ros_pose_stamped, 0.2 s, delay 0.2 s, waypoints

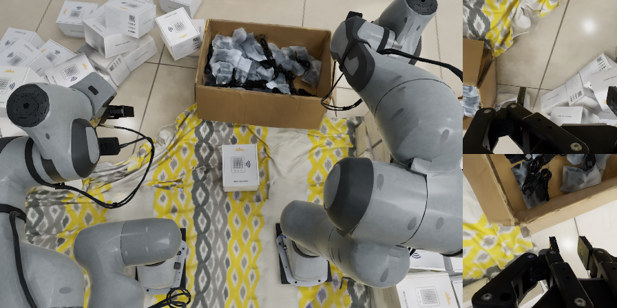R 503 -407 303, 23 2 -97, 85 -49 20, 28. L 343 310 377, 43 2 -90, 0 100 2, 87. Camera -42 -7 1080, 33 -1 -94, -5 -100 -1
right_pose: {position: {x: 0.5028, y: -0.4065, z: 0.3035}, orientation: {x: 0.856, y: 0.504, z: 0.106, w: 0.053}}
right_gripper: {position: 0.0279}
left_pose: {position: {x: 0.3427, y: 0.3102, z: 0.3771}, orientation: {x: 0.004, y: 0.975, z: 0.009, w: 0.220}}
left_gripper: {position: 0.0874}

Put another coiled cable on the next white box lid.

right_pose: {position: {x: 0.6251, y: -0.3626, z: 0.2835}, orientation: {x: 0.881, y: 0.452, z: 0.115, w: 0.081}}
right_gripper: {position: 0.0280}
